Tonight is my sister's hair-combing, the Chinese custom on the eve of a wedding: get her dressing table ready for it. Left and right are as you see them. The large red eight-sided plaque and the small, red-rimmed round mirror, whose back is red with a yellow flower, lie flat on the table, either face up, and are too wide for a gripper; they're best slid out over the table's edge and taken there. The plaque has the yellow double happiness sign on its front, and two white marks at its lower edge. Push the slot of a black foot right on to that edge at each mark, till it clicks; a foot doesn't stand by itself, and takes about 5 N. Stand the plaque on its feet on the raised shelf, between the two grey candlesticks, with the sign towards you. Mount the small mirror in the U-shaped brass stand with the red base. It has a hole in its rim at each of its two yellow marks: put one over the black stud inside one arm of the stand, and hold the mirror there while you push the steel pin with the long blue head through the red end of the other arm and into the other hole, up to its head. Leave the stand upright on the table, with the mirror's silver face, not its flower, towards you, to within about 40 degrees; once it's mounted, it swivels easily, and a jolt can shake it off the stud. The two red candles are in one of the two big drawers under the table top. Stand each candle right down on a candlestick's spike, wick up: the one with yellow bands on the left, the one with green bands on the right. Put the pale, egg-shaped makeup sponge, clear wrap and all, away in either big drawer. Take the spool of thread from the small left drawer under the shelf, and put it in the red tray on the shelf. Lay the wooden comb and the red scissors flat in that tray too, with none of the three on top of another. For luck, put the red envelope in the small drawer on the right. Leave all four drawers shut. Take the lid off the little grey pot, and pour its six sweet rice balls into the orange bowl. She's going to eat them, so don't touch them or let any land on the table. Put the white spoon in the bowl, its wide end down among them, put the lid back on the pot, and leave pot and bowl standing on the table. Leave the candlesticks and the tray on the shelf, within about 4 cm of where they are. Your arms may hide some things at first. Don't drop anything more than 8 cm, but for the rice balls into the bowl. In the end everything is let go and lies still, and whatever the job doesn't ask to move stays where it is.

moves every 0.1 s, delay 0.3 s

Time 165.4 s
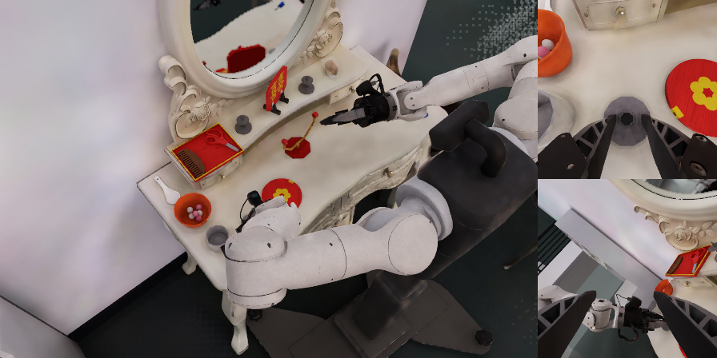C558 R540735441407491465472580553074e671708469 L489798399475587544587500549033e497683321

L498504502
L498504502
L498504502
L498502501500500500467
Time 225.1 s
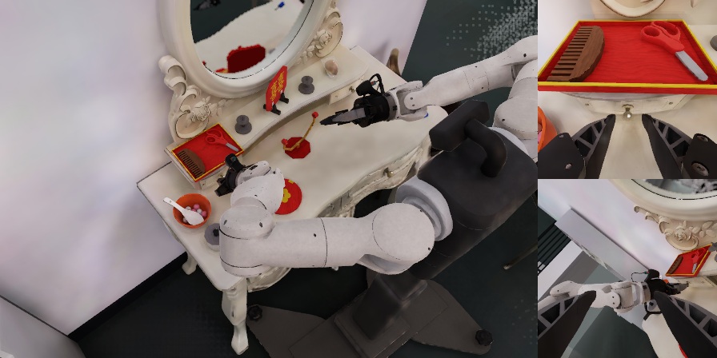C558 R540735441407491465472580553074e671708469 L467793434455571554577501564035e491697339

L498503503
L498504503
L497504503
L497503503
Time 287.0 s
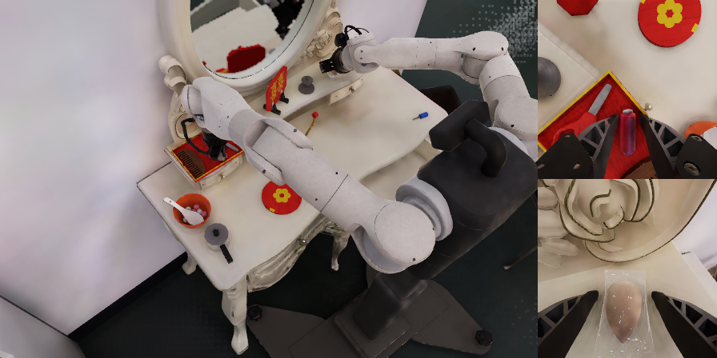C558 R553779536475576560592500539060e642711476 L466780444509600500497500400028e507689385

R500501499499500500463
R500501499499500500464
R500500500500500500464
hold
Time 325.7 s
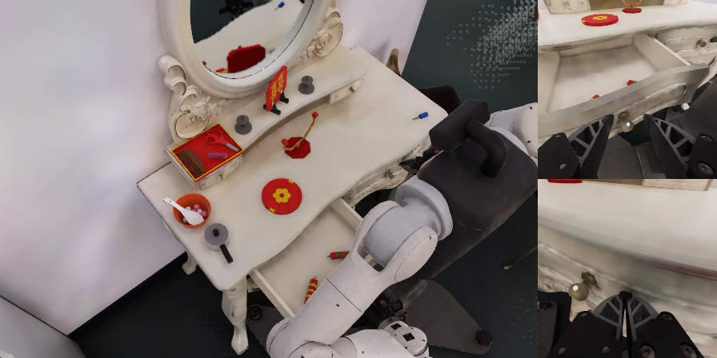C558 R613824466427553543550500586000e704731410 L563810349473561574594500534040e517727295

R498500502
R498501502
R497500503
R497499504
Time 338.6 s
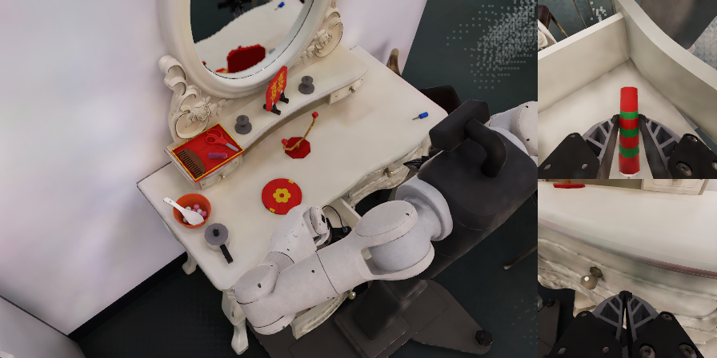C558 R616821463427554542550500586000e706725410 L556825386549587505509500400022e500727320

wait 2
L501495507501501500490e499500504
L505481523504506500490e496501513
L511463543509512501490e493500525
L516444557514518502490e490496537
L519430558516524505490e489489546
L521421551516528509490e490481553
L521419539516530513490e492472556
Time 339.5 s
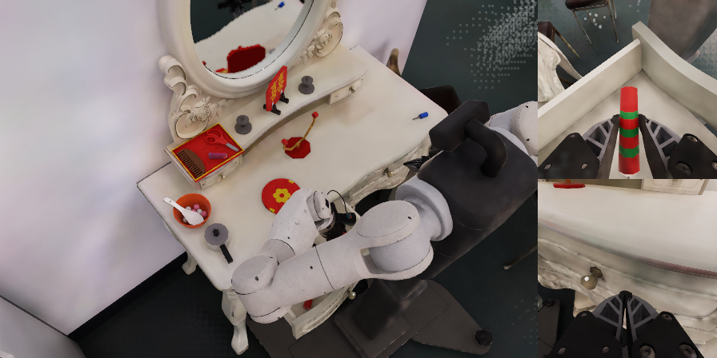C558 R616821463427554542550500586000e706725410 L560814398549587506496508400022e498726328

L518424525516530517490e495463554
L514433513515529520490e500457550
L509444504512526521490e504455543
L504456499510521520490e507458535
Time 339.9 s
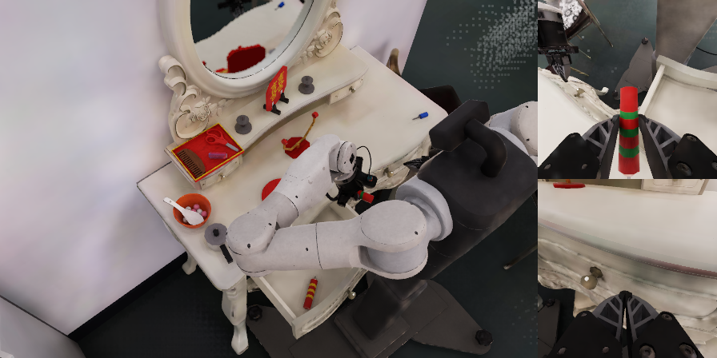C558 R616821463427554542550500586000e706725410 L568783417538592507455525414022e494718349

L501469497508515517490e507466524
L500482497505509511490e505480514
L500493499502504504490e502492505
hold
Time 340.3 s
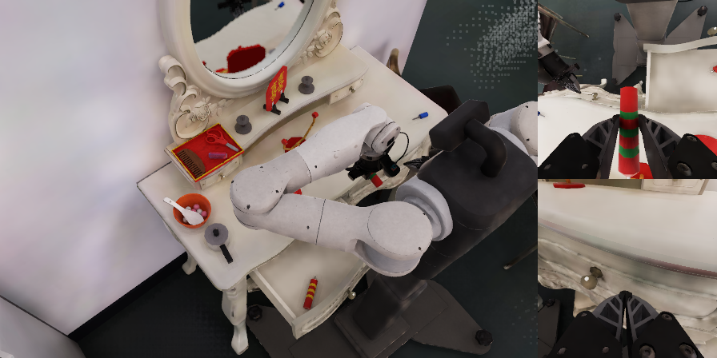C558 R616821463427554542550500586000e706725410 L571762418514598513423519438022e495702365

hold
hold
hold
L498501504500499500490e501500501
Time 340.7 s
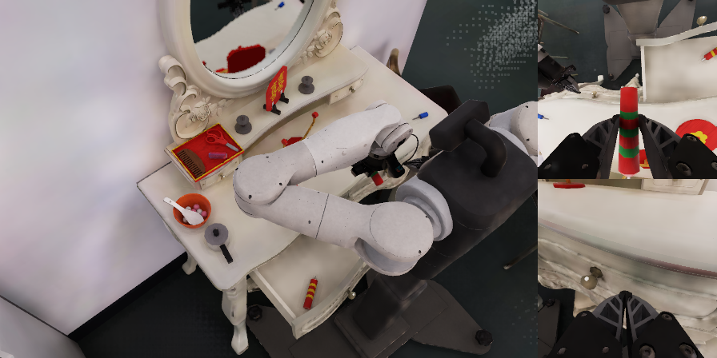C558 R616821463427554542550500586000e706725410 L571759418508599515419515444022e497697368

L497503516502498501490e503499506
L495505532504496502490e506499514
L491508547506494504490e510499520
L486511559507493505490e513498525
L481514568509492507490e516498528
L475515575511492510490e520498531
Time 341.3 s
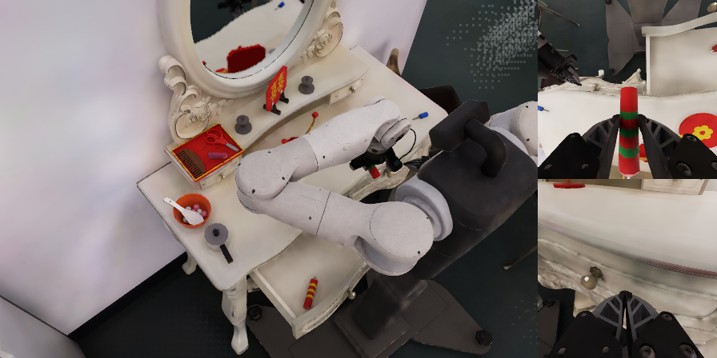C558 R616821463427554542550500586000e706725410 L569760426506598519421516441022e498697372

L470514578512492513490e524498532
L465511579513493515490e526497532
L462506578514494517490e528497531
L460499575515495519490e530498529
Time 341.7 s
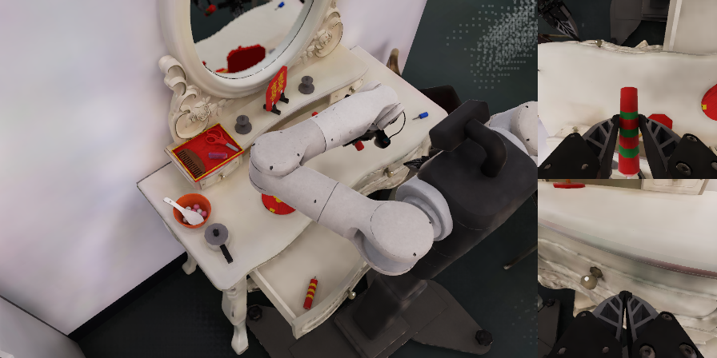C558 R616821463427554542550500586000e706725410 L561766455491594533425515436022e505696383

L461491571515497520490e531498526
L464483564515498520490e530498523
L469476557514499519490e528498519
L475474548512500517490e525499516
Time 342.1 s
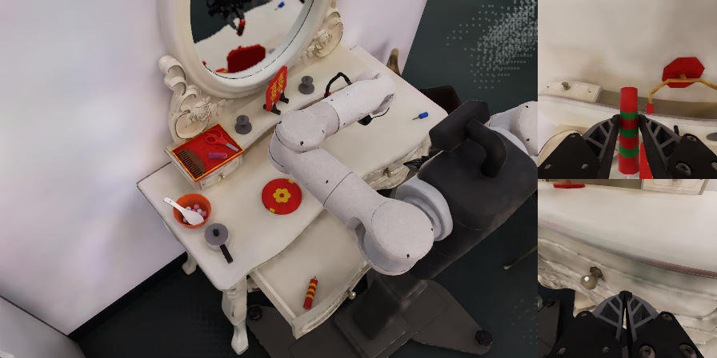C558 R616821463427554542550500586000e706725410 L546767486467580550425510434022e517695396

L481474538510501515490e521499512
L487478528508501511490e516499508
L493486516505501507490e510500505
L496494506502500503490e504500502
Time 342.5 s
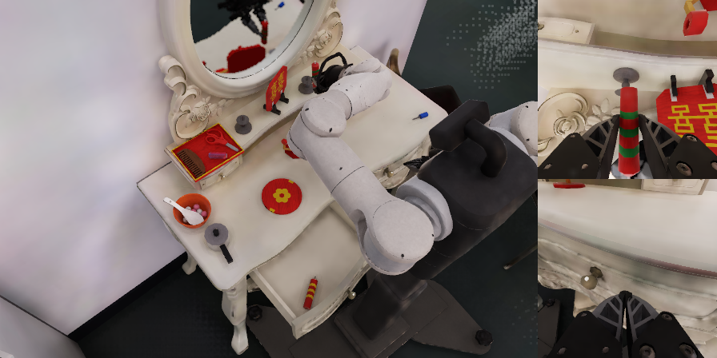C558 R616821463427554542550500586000e706725410 L535758508449558563424502435022e527695403

L500499502
hold
hold
hold
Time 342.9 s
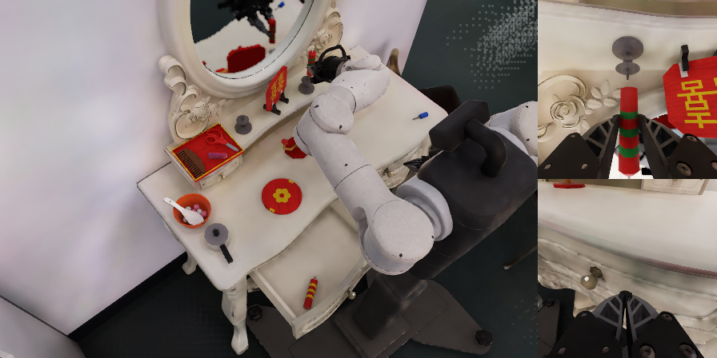C558 R616821463427554542550500586000e706725410 L532753513444550566423499436022e531694405

hold
L499502501
L498503502
L498504502
L498504503
L498504503
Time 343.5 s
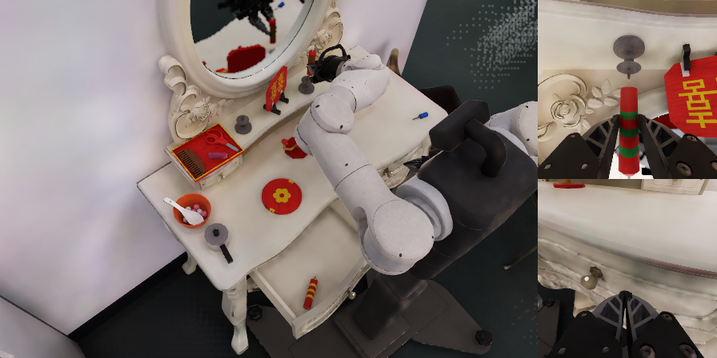C558 R616821463427554542550500586000e706725410 L532753514445550567423500436022e531695405

L498503502
L499503501
L499504501
L500505501
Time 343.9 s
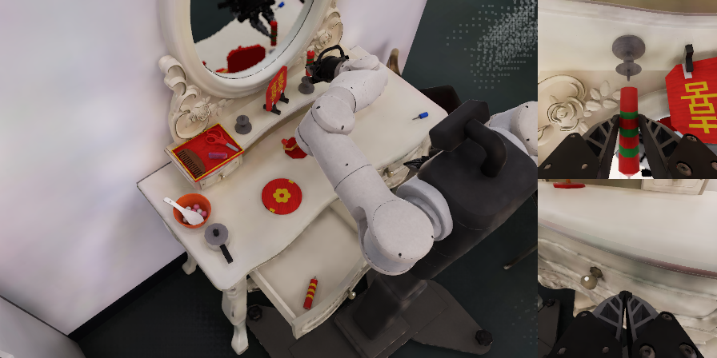C558 R616821463427554542550500586000e706725410 L531755515445550566423500436022e532696406

L500505501
L500505501
L499505500e498509499
L500505500e498509499
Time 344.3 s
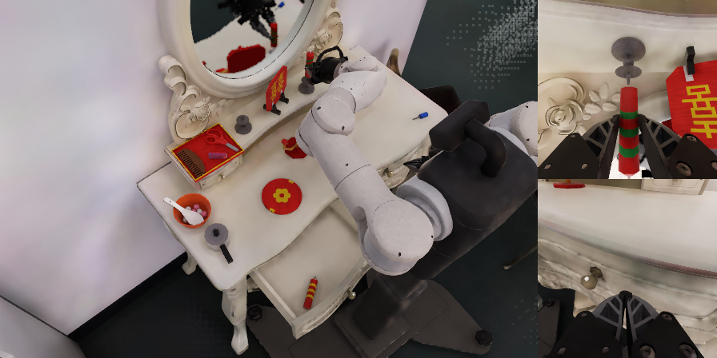C558 R616821463427554542550500586000e706725410 L531756515445550566423500436022e532697406

L499506499
L499503500
L500504500
L500505500
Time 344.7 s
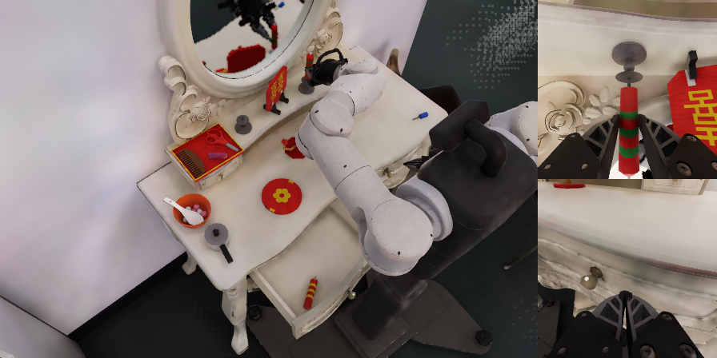C558 R616821463427554542550500586000e706725410 L531758515445550567423499436022e532699406

L500505500
L500504500
L501505500
L501505500
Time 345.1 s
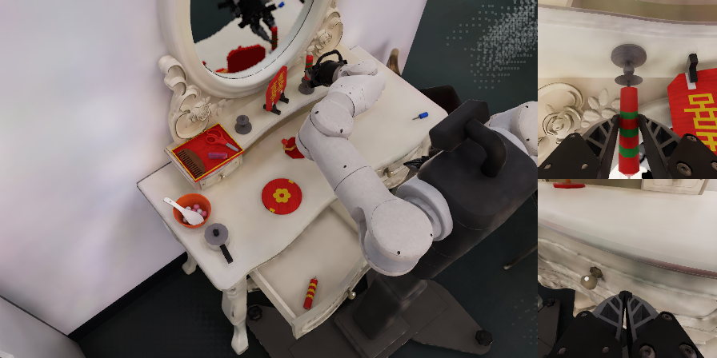C558 R616821463427554542550500586000e706725410 L531760515445550566423500436022e532700406

L500503500
L500503500
L500505500e499508499
L500506500e499509499
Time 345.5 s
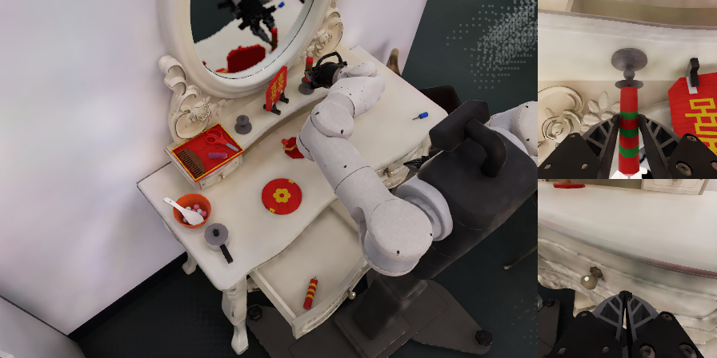C558 R616821463427554542550500586000e706725410 L531762515445550566423500436022e533702406

L499505499
L499504499
L499505499
L499507499
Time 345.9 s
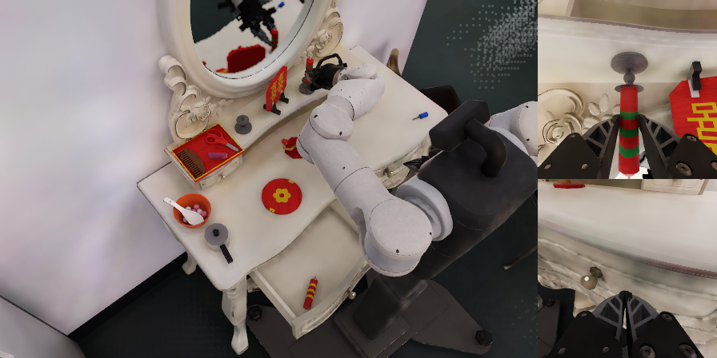C558 R616821463427554542550500586000e706725410 L531763516445550567423499436022e532704406

L500500500
L500500500500500500490
hold
hold
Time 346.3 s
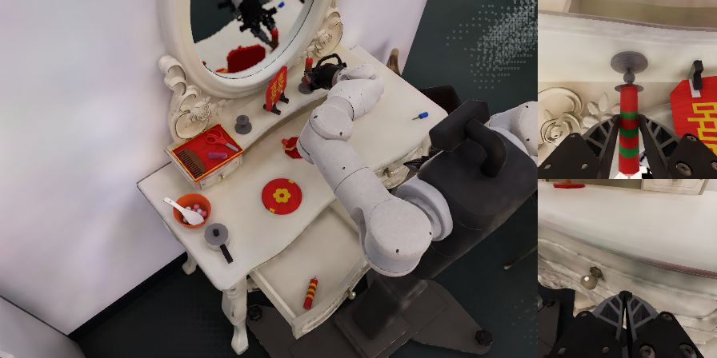C558 R616821463427554542550500586000e706725410 L531763516444549567423500436022e533704406

hold
hold
L500501500500500500524
L500501500500500500524
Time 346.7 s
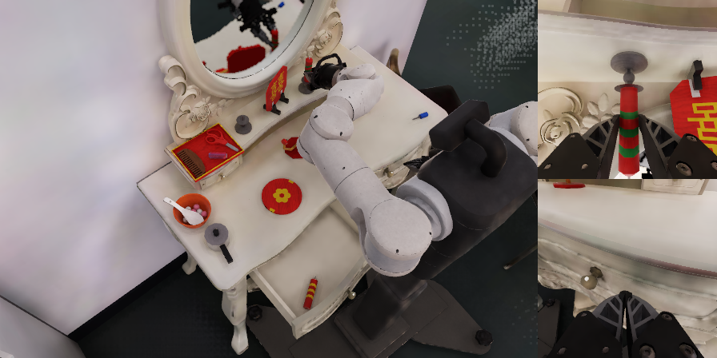C558 R616821463427554542550500586000e706725410 L531763516444549567423500436022e533704406

L500500500500500500520
hold
hold
hold
hold
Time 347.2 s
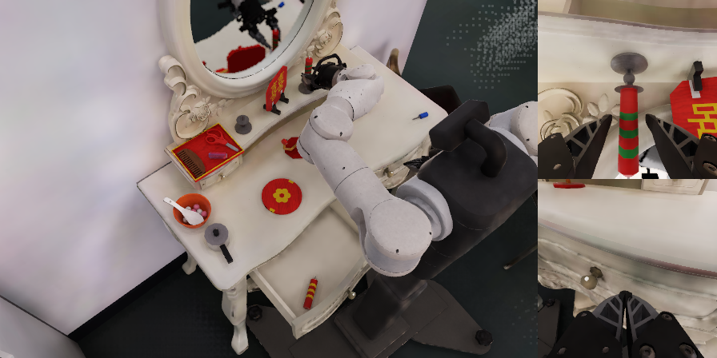C558 R616821463427554542550500586000e706725410 L531763516444549567423500436044e532704406

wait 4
L506484492500500500496
L512469485
L517461483500501500492
L518463481500501500494
L511478489
L505493497
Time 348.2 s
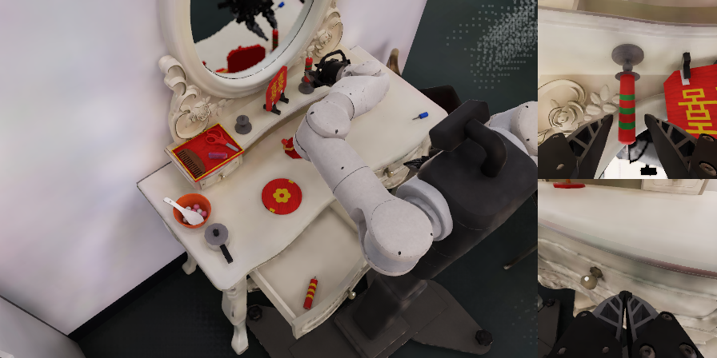C558 R616821463427554542550500586000e706725410 L533755512444549567423500436040e530699405

hold
hold
hold
L499501499500501500500e498499499
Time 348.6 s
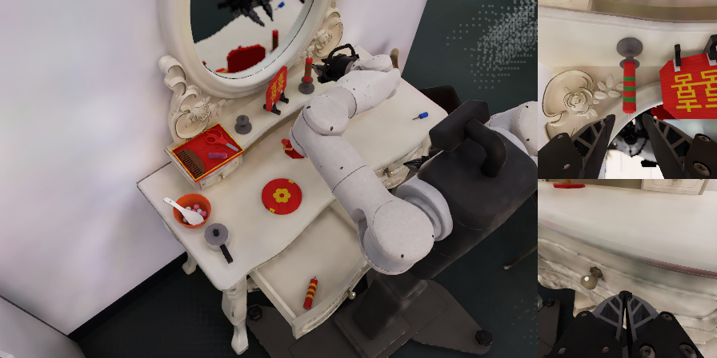C558 R616821463427554542550500586000e706725410 L537747509444549567423500436036e528693403

L498500500499505502500e493496496
L496499500498511505500e487491491
L496499498497516506500e481485486
L497504491495520507500e477481481
L498510481492523507500e474478475
L500519468488525505500e472476470
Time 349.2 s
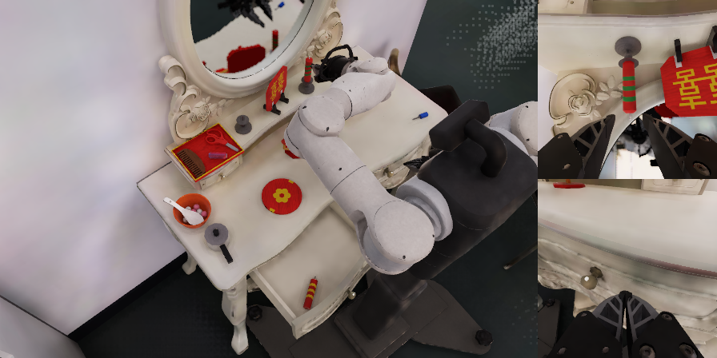C558 R616821463427554542550500586000e706725410 L536747509450548572416495445036e524690400

L503526455486525503500e473475465
L508532440483525500500e474476461
L514536425480524496500e476477457
L518535413479522493500e479479454
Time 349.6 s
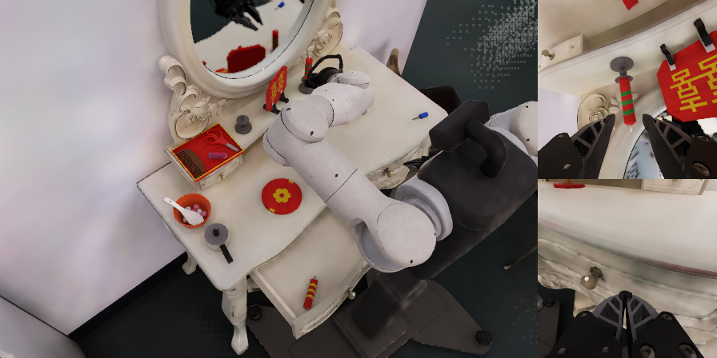C558 R616821463427554542550500586000e706725410 L536753499472555579404484478036e514682389

L526531404478521490500e482482452
L533524400479519487500e485486452
L538515403481516485500e488489455
L541508408482514484500e492493459
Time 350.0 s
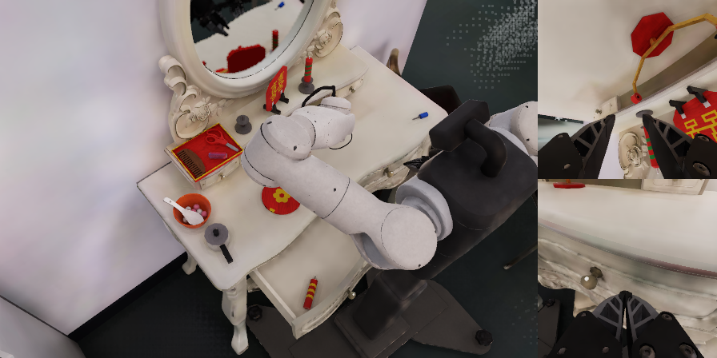C558 R616821463427554542550500586000e706725410 L541765473498574567401488511036e505673374

L541500419485512485500e494496464
L536495434488510487500e496498470
L528494451491507490500e497500479
L516496472495504494500e499500488
